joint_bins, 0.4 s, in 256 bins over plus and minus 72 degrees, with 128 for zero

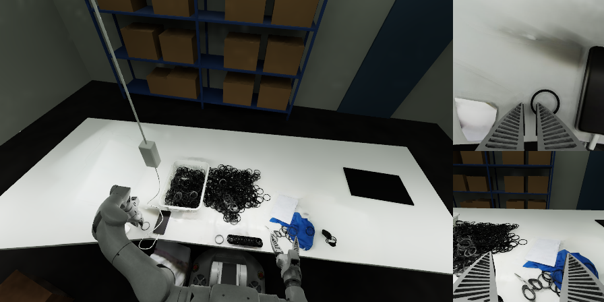R joints -143 4 8 -165 4 -24 6, 355 -262 228, 93 -1 -37, -1 -100 1, 119. L joints -37 62 155 -59 -106 52 -18, 401 602 28, 0 1 -100, 14 -99 -1, 20. Camera -51 35 1280, 68 5 -73, 10 -99 3

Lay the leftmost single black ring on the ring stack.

128 128 128 128 128 128 128 252 131 127 127 130 127 126 127 44
